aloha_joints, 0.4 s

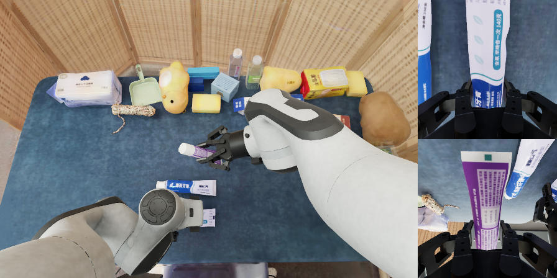R joints 14 15 1 -131 76 122 -6, 467 41 152, -9 83 -55, -99 -12 -2, 34. L joints -17 0 -8 -170 5 170 7, 280 111 31, 0 2 -100, -99 -12 0, 39. Camera 235 9 837, 38 2 -93, 9 -100 1
[-0.304, 0.002, -0.145, -2.976, 0.089, 2.965, 0.131, 0.46, 0.246, 0.257, 0.014, -2.292, 1.324, 2.129, -0.101, 0.40]

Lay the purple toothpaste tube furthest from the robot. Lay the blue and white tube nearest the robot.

[-0.306, 0.070, -0.138, -2.944, 0.119, 3.006, 0.101, 0.74, 0.243, 0.302, 0.018, -2.263, 1.332, 2.117, -0.098, 0.00]
